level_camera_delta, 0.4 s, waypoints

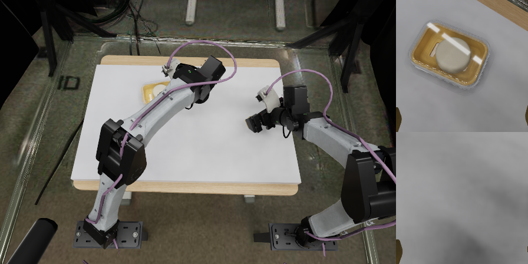R 238 776 417, -37 77 52, 82 1 57, 94. L -60 695 462, -40 73 55, 79 -3 62, 94. Camera 854, 2 92 40, 100 -2 0

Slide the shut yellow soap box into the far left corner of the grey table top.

R502491498501500500500 L491509497498497507500
